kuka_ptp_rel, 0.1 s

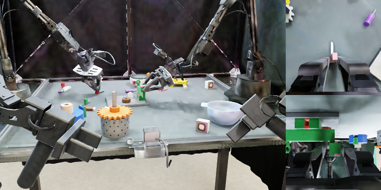R joints -7 11 52 -16 -39 8, 10 -31 74, -7 90 -42, -100 -8 0, 32. L joints 23 -2 51 41 16 -58, 175 169 30, 36 -37 -86, -71 -71 0, 11. Camera -1022 106 369, 95 -11 -30, -12 -99 0

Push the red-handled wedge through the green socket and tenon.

R: GRIP(32.4)
L: PTP_REL {A1 0.08, A2 -0.06, A3 0.04, A4 -0.17, A5 -0.12, A6 0.30}
L: GRIP(0.0)
